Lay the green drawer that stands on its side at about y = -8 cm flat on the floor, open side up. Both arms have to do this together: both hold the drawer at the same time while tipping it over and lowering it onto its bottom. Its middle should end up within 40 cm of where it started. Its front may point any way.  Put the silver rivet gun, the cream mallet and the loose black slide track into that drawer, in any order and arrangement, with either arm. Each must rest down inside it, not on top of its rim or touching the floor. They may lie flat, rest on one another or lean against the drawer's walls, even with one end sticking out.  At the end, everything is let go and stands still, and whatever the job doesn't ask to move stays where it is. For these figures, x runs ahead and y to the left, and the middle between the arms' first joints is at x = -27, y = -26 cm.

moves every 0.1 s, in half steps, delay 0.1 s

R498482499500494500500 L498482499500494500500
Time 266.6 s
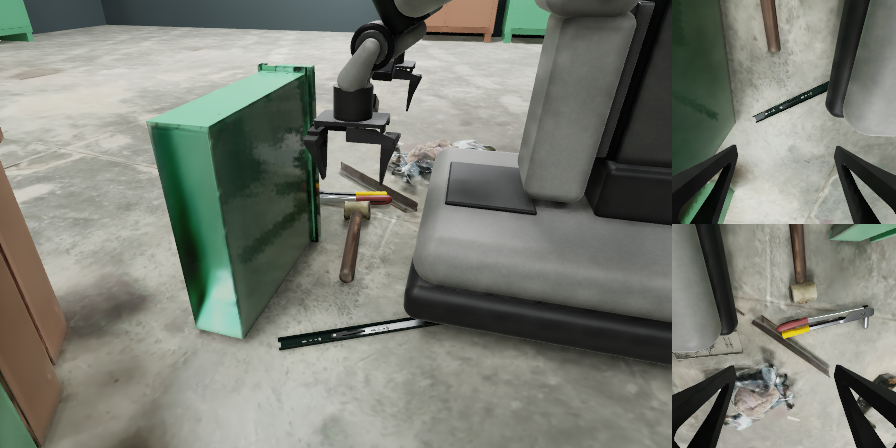C529 R527564496497600502404497527090e596478533 L505568404500600498597499475089e542480339

R497464496498490499500 L496464498500486500500
R480432492500476500494 L488442493497472501493
R465412484500464500493e504442484 L479428484497462501493
R446404478500452500490e491444482 L471426482498454499490e499460511
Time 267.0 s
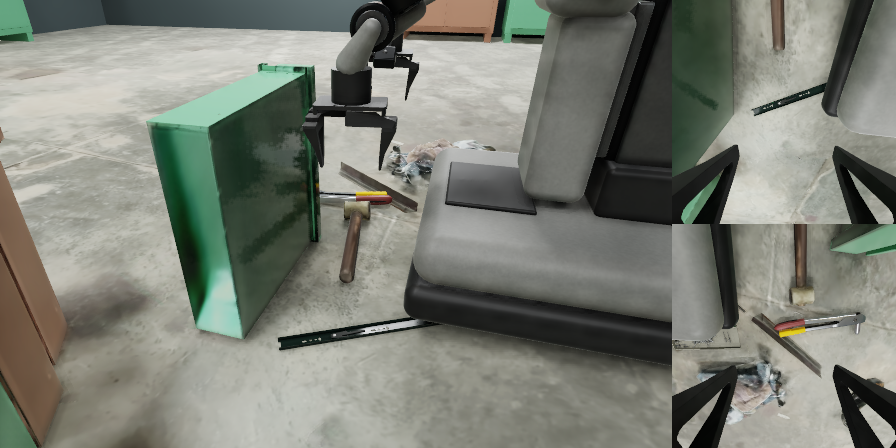C529 R525556494498600501401498515085e597474532 L504561404501600498599499488084e542478340

R437410478500450500494 L466432478498450499494e494462515
R435422468500446500490 L451438472495448504490
R441432467499446497494 L453442478496450503493
R442442469499446497490 L458458473498450499489
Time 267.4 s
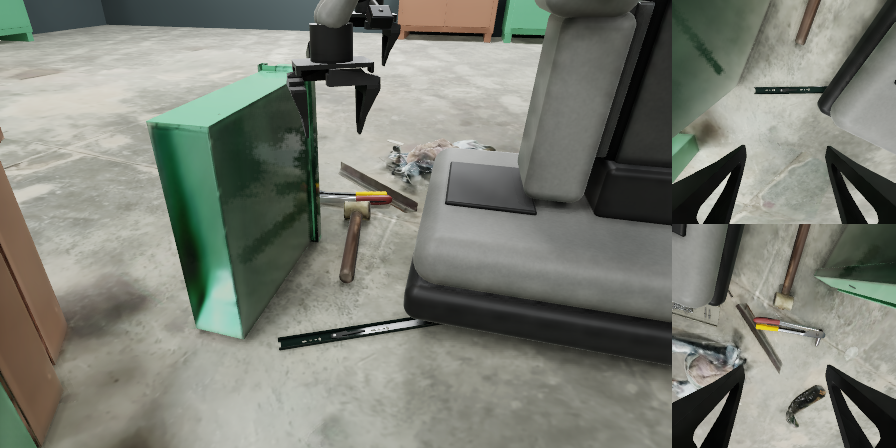C529 R513539489497600500402498478072e593467529 L497546399501600497597499523071e540472342

R439444470499446497494 L463470472498448495493
R441448467499446497490e438498481 L459470470497448496490
R438450463499446497494e430496474 L447456472497448501494
R435448461501446498493 L441452474498450504492
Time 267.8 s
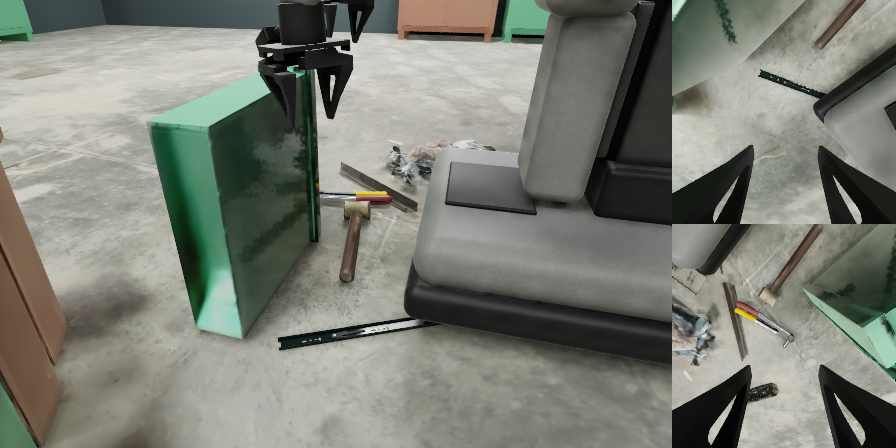C529 R500527484499600500418499443059e581468527 L489540393506600498582497558057e537470346

R431446459499444497500 L446462469497450501495e496442550
R423454453499444497500 L439462470497450501500e493442560
R416466449497446496500e397490416 L426448473500450504500
R424506447498452495500e404486404 L427450475499456506500
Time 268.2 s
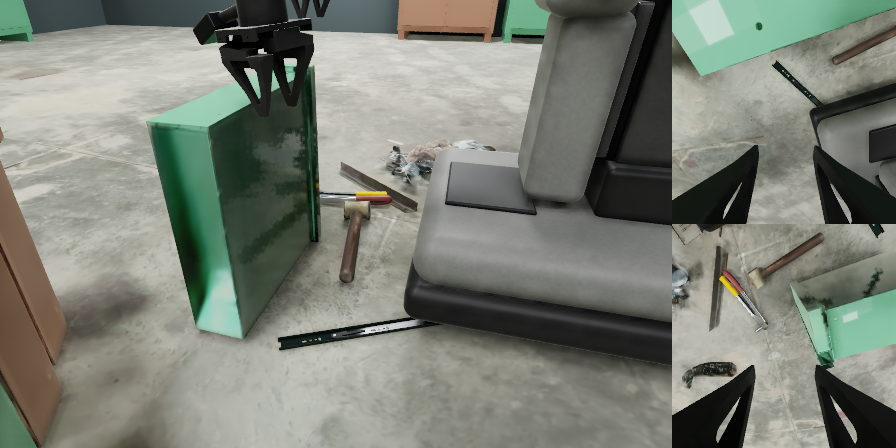C529 R485517478499600500446500416054e564470518 L479534386509600498555496584050e535461355

R429522451501458498500 L437464469499460502500
R456532459499468502500 L451476477498472499500
R484542478500482500500 L466482482498484499500e479496543
R498526495498492499500e492498485 L484490496e491492529
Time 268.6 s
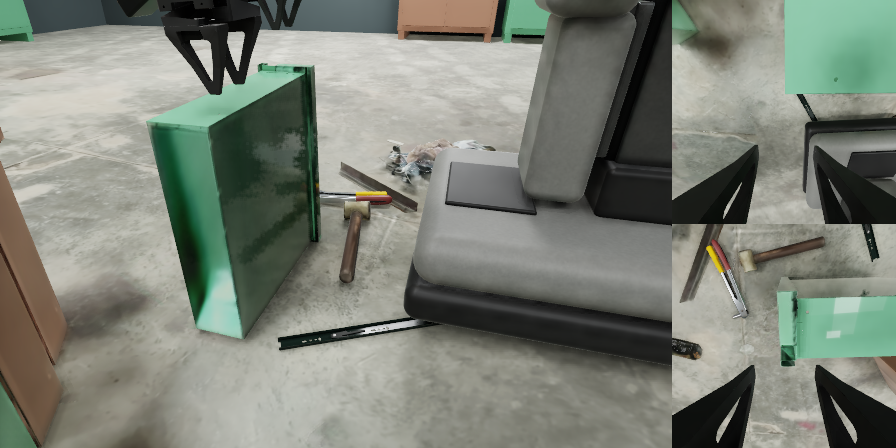C529 R473521470500600501469501405054e550470504 L466527380508600500532497595050e531459363

R500514500e498490487 L496496503
L500494500
R498490490 L501498498
R501496494
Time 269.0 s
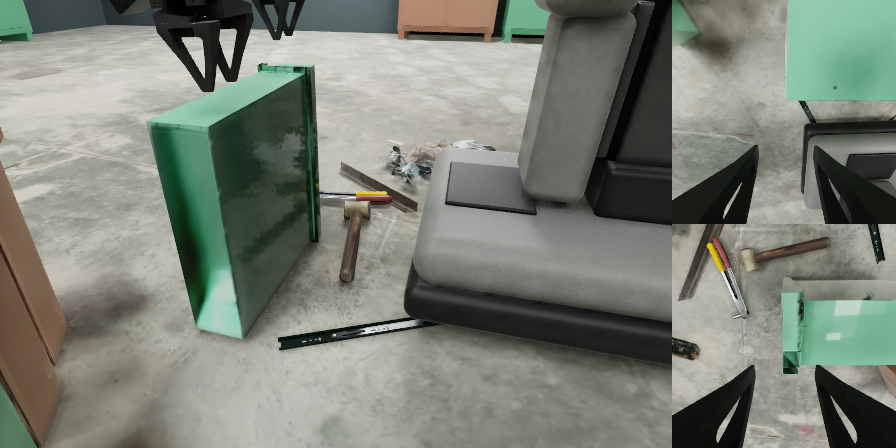C529 R473524472501600501470502405054e549470502 L465527380508600500531497595050e530458367

R501498494
R500498496
R500498496 L500498496
hold
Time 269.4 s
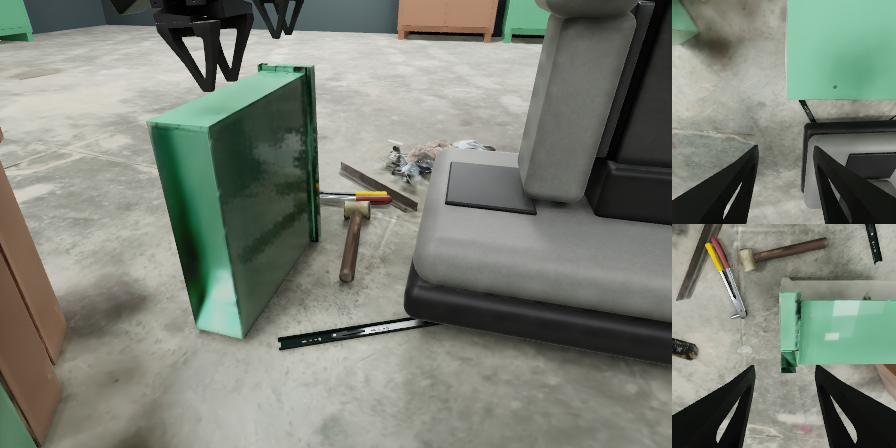C529 R473524471501600501470501405054e549470502 L465527380508600500531498595050e530458367

hold
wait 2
R501518498
R500536496
R502562496500502500493
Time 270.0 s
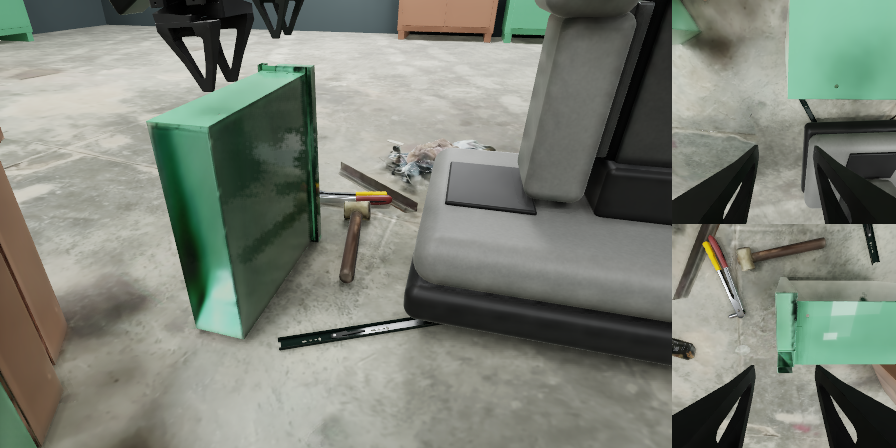C529 R473524470500600500471500404054e549470502 L465527380508600500531498595050e530458367

R504580502501504498493e497510496
R504568502501502498494e498502490
R496542512
R492514503
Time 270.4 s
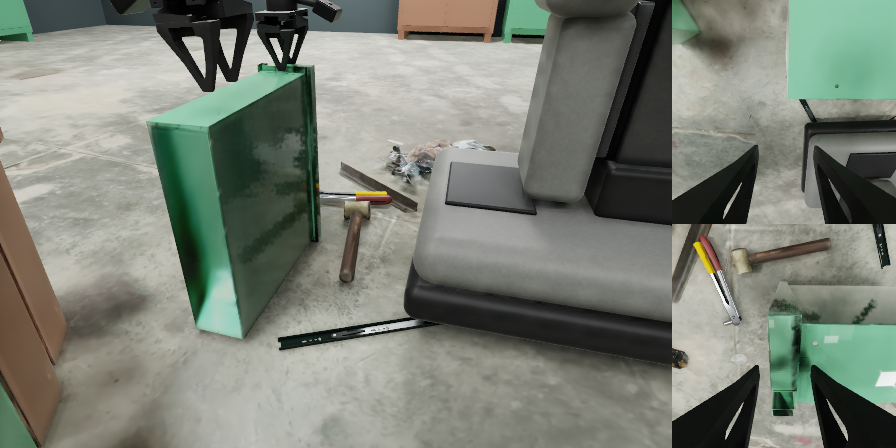C529 R474538469501600500471500404046e549473502 L465527380508600500531498595050e530458367

R497514505
R499512506500504500460
R499510506500504500460
R500508504500502500469e499492493
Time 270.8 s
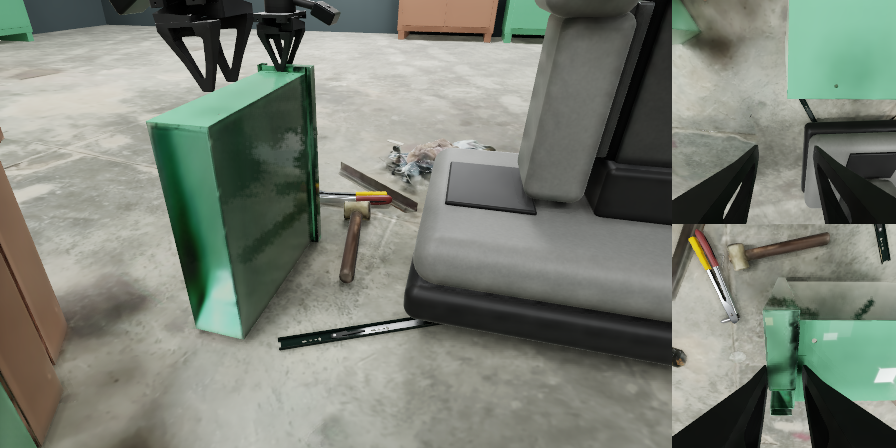C529 R473539469500600500470500404028e548473502 L465527380508600500531498595050e530458367

R501506503500502500476e499492493
R501506503501502498476
R501506503501500498476
R502506501
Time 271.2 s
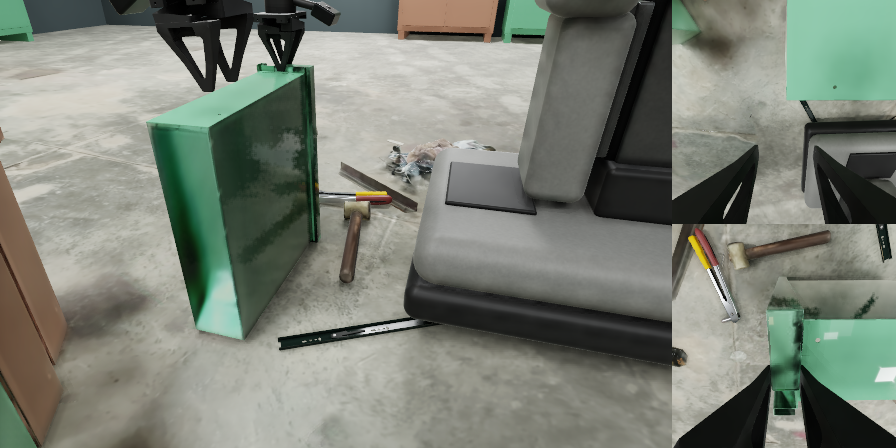C529 R473539469499600500470500405025e549471501 L465527380508600500531498595050e530458367

R502506501
R502506501
R501506503
R502506501
R502506501
R502506501
R502506501
R502506501
R511504497501500503490
R519502494 L500502500
R534500491503500508490 L498502499
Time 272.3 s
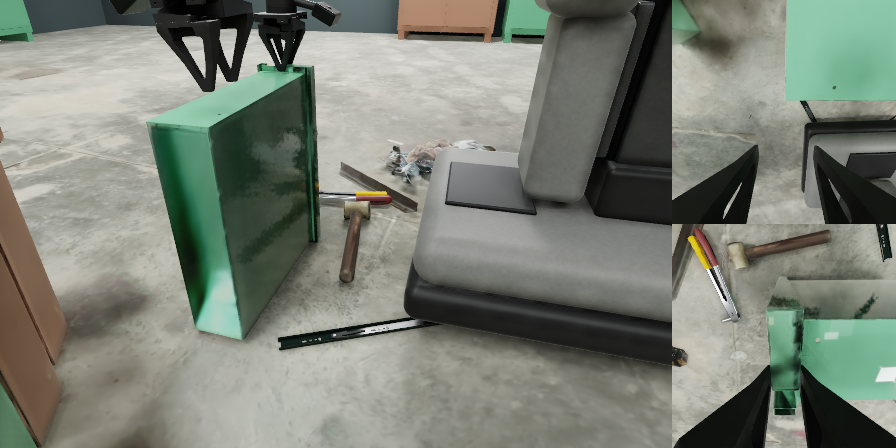C529 R474539469498600501470500405025e550470502 L465527380508600500531498595050e530458367

R543500487505500512490 L498504499
R554498483506500514490 L498504499e500494513
R558498481506500514490 L499508497e499494515
R559500482505498516490 L496504500
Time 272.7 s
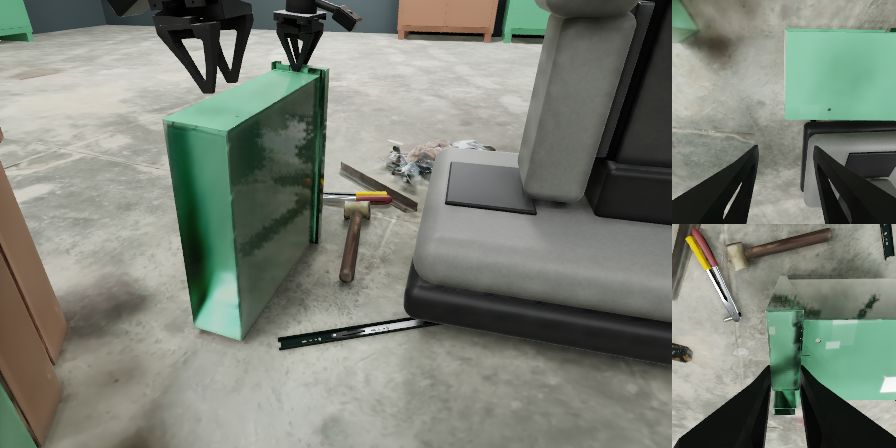C529 R482538466490599504469501405025e558464508 L466528379509600500530497595050e530458367

R559502482505498516490 L491498504
R560506480506498514490 L492500503
R559508482506500514490 L493504501
R554510483506500514490 L493504501
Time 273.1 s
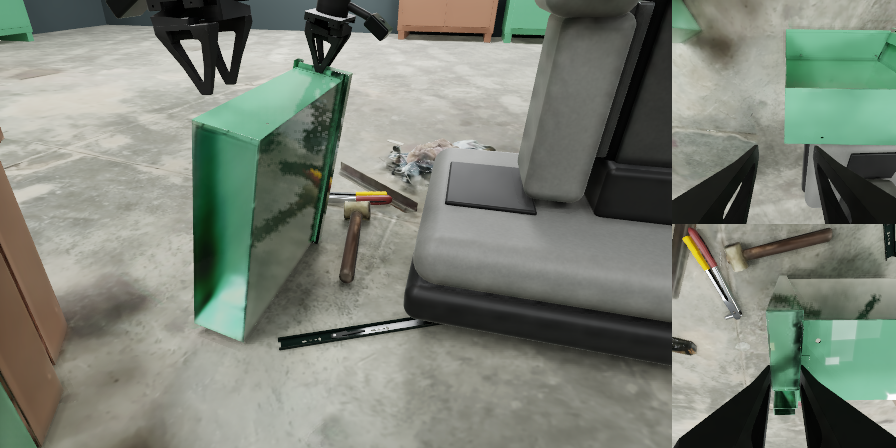C529 R493538462478597508469501405025e567458512 L465527379508600499531498595050e529458368

R548510487505500512490 L496508500
R536510492503500506490 L497508501e500496513
R527510496503500504490 L498508499e501492516
R516508499 L496502500
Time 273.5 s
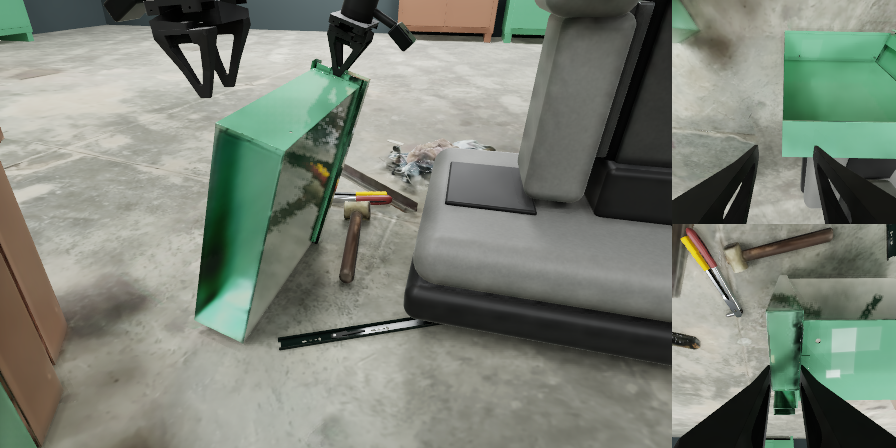C529 R500539459470595511469501405025e572455513 L465529378510600500530497595050e529458369

R511508501 L493494505
R507508504 L495498502
R507508504
R507508504
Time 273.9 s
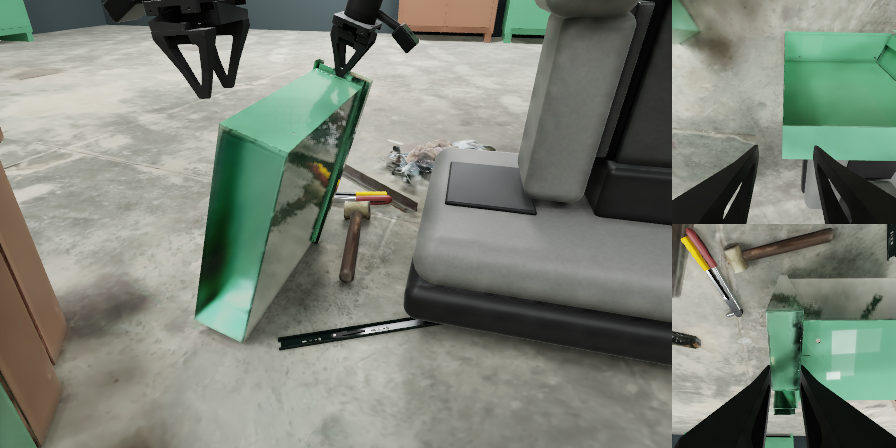C529 R501539458470595512469502405024e573455513 L464529379509600500531497595050e529457370

R508508502
R508506502
R507506504
R507508504
R507508504
R507508504
R508508502
R507506504
R508506502497500489506 L495512502497500496500
R508506502494500481500 L489526503497500494500
R508506502488500467500 L489550508498500487495
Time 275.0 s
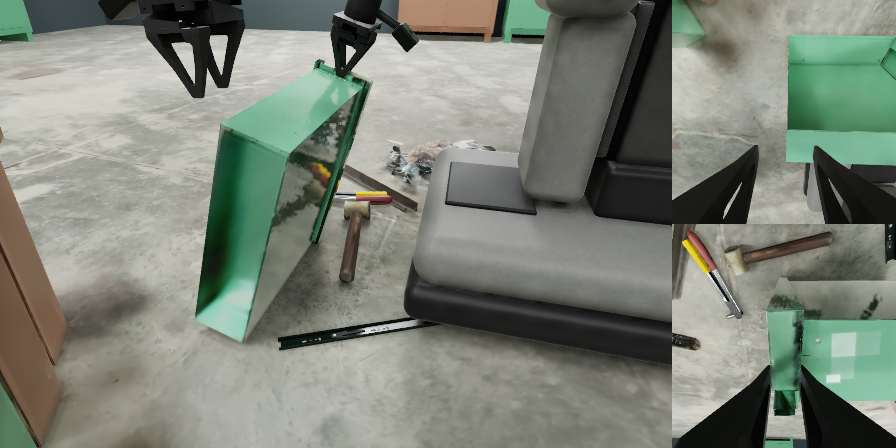C529 R501539458473596510469501405025e572455513 L462529378507600498531500595050e528458372

R507504499487500457500 L490568506496500482495
R504502502488500455500 L494570508495500479492
R504502502488500455500 L499568515496502478495
R504502502488500455500 L509570514496502478500
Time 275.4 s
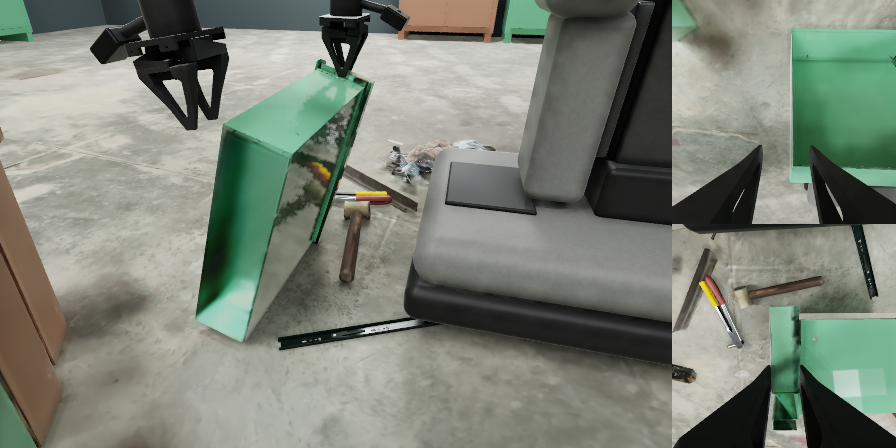C529 R502539458502600500470501405025e565460511 L459539378517598495531499595041e522466383

R502502501488500455500 L513574509494502477500
R502502501488502455500 L512560507496502482500e488570582
R502502501487502457500 L512548511499500486500
R501504503489500465500e464524465 L508530515500500491500
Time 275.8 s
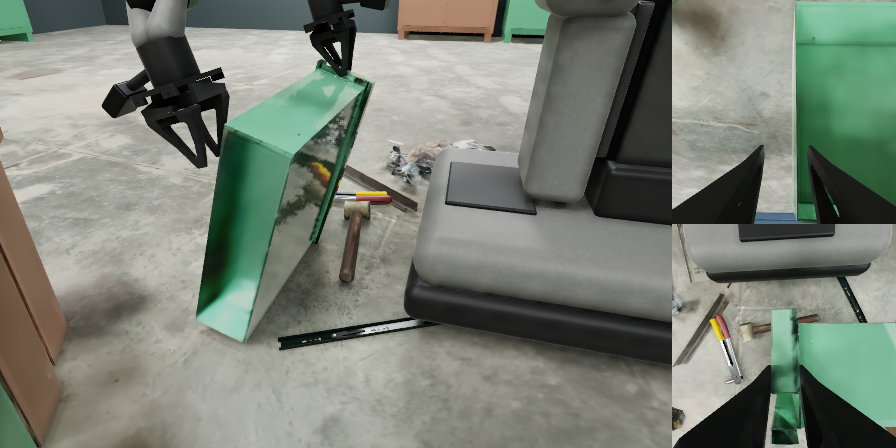C529 R503539458533594491469501405025e556468507 L460550377529595491531500595040e518478398

R501504503492500473500e467490442 L508524511499500493500
R500504504499500488500 L507520508501500494495e493504487
R497502505 L504512500502500496495e494500481
R499504506 L504508497501498498492
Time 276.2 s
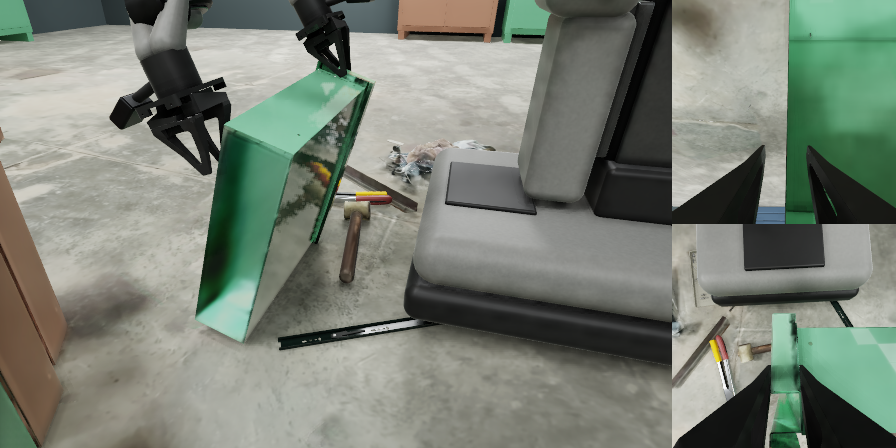C529 R503539457547587484469500405025e550469500 L460553380533594490533499595036e518482404

R499504506e499488486 L505506494501496498492
R502504505e499488486 L505506496501498498492
R500502504 L505506498501498498492
R499502506 L504504497500498500492
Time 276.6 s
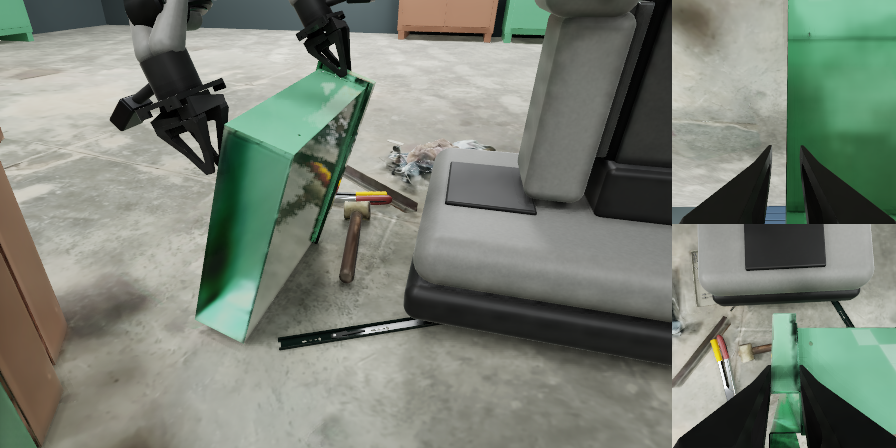C529 R503539457548587485469501405025e550468499 L460553379533594491532498595024e517482402

R500504504 L502504501500498500492
R499504506 L500502500498500499492
R499502506 L500500500500500500494
R499502506 L501502503502500501495
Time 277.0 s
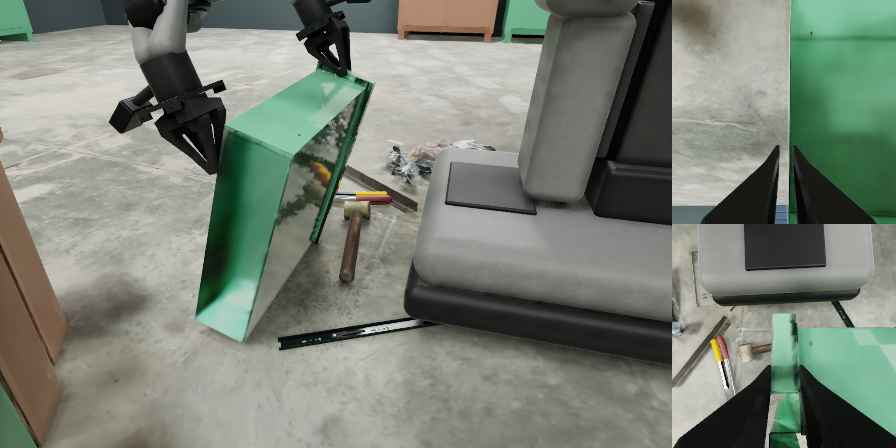C529 R503539457548587485469501405025e550468499 L461554379533594491531498595010e517482402

R499504506 L498500499500500500495
R500504504 L498496499498500499495
R500502504 L499496497
R501502507
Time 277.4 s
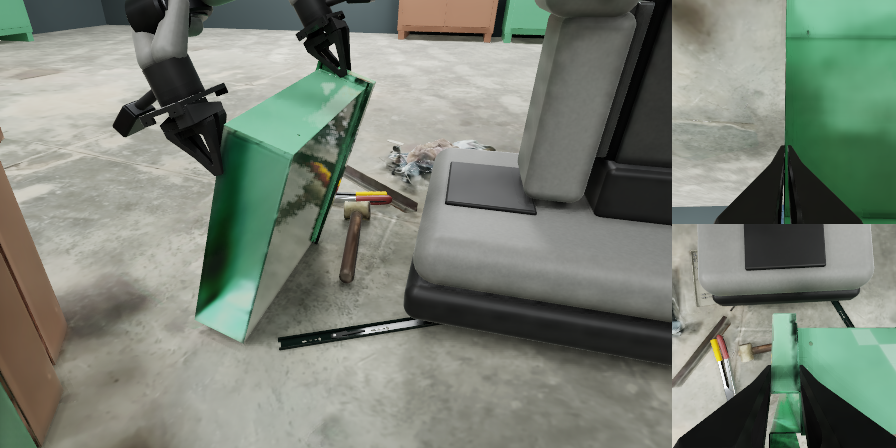C529 R503539457548587485469501405025e550468498 L461555380534594491531497595003e517482402

R501502507
R500504504 L498496499499500502506
R501504507
R501502507 L498496499
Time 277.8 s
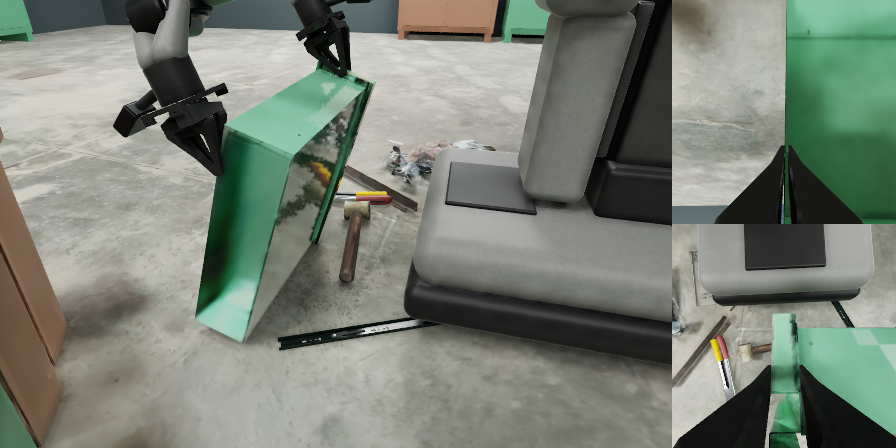C529 R503539457548587485469501405025e550468498 L461555380534594491531498595003e517482402

R499502506
R499502506
R501502507 L498498499500500500514
R500502504 L498498499500500500510
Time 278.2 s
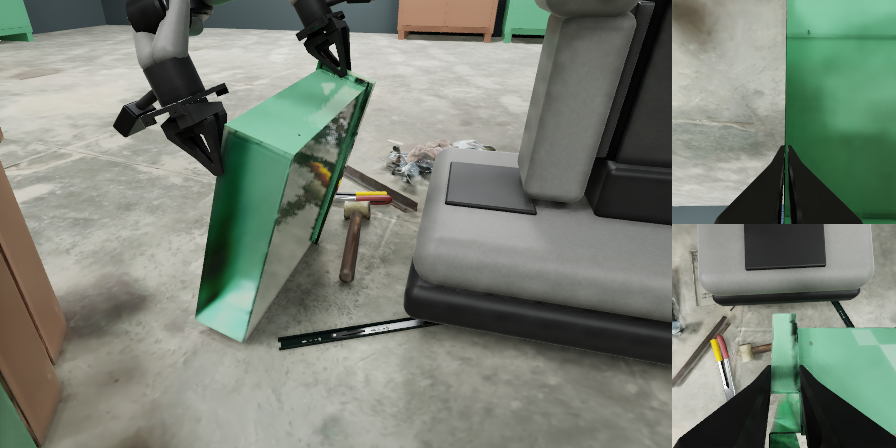C529 R503539457548587485469501405025e550468498 L461555379534594491531498595005e517482402

R499502506 L499500502502500501506
R499502506 L504506505
R500502504 L503506499
R501502507
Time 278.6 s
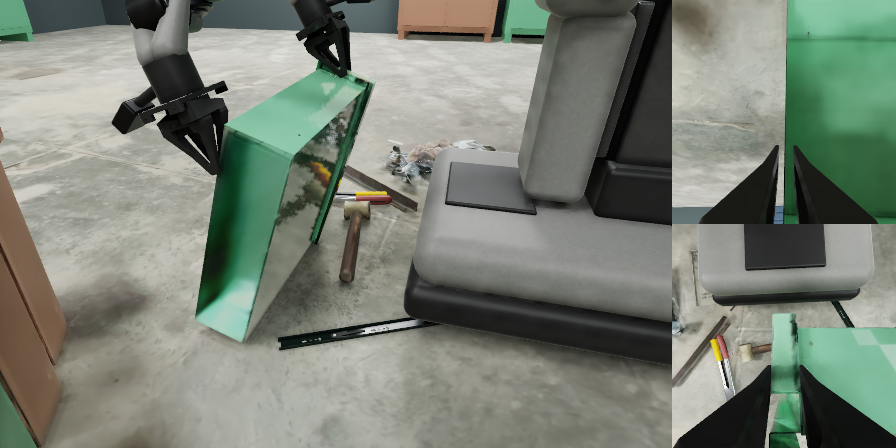C529 R503539457548587485469501405025e550468498 L461554380533594491531498595013e517482402

R499502506 L506502497
R500502504 L514502496501498503500
R499502506 L510498494500498504488
R499502506 L503492490500498504488
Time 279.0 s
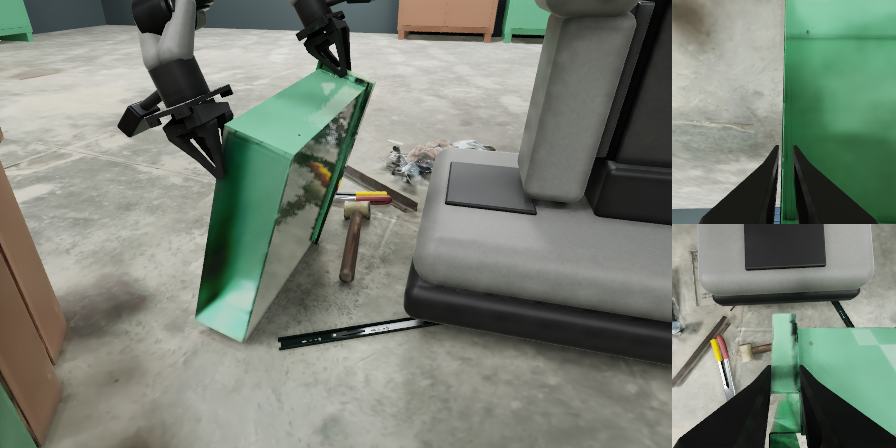C529 R503539457548587485469501405025e550468498 L462555380532594491532498595008e518480398

R499502506 L502496496
R501502507 L501496498e503498511
R501502507 L501496498e503500515
R499502506 L496494498
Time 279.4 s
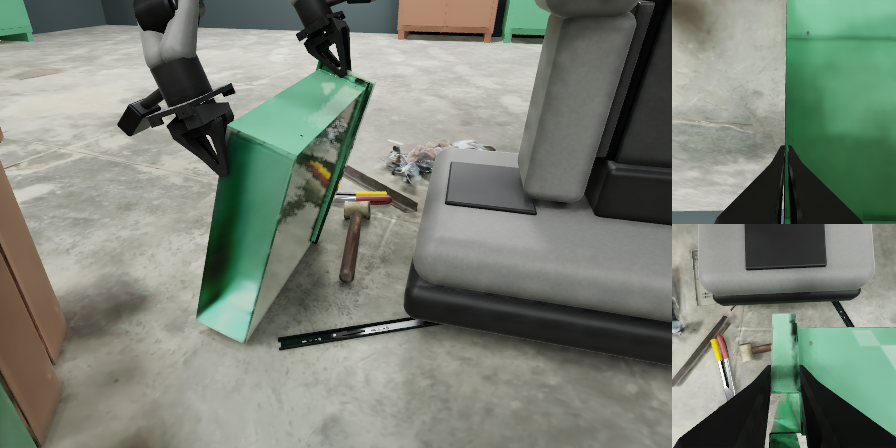C529 R503539457547587486470501405025e550468498 L463555379532594493530497595003e518478395

R500502504 L498496499
R500502504
R500502504 L497496501
R500502504
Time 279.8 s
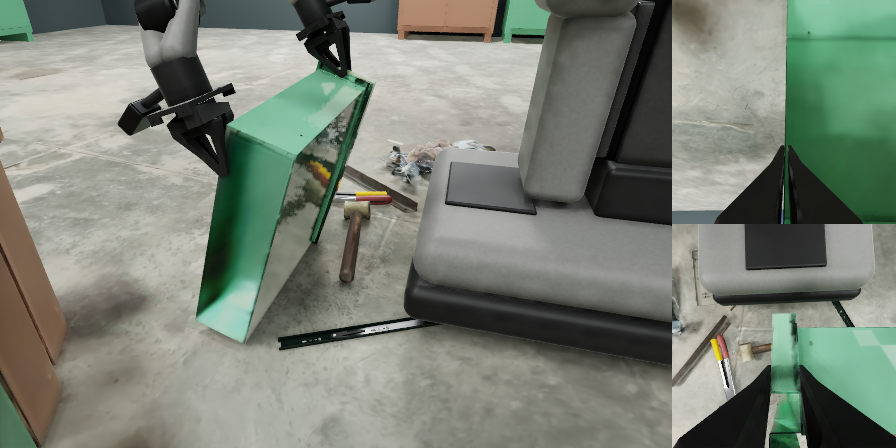C529 R503539457547587486470501405025e550468498 L463555379532595492530498595003e518478396

R500502504
R500502504
R500502504
R500502504
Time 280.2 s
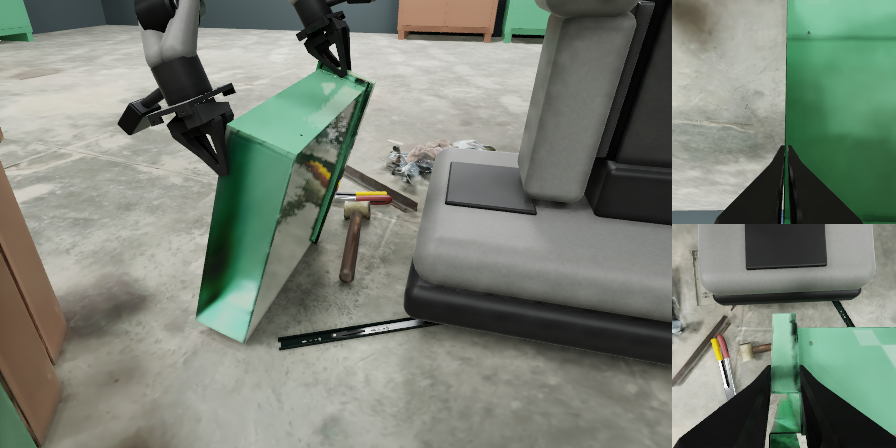C529 R503539457547587486470501405025e550468498 L463555379532595492530498595003e518478396

R500502504
R500494509503500504490 L498488504500500504498
R497486514503500508490 L496478507503498508498
R493484521505498516490 L495468513503496515498
R490480528506496523490e521452491 L493464521505496521498
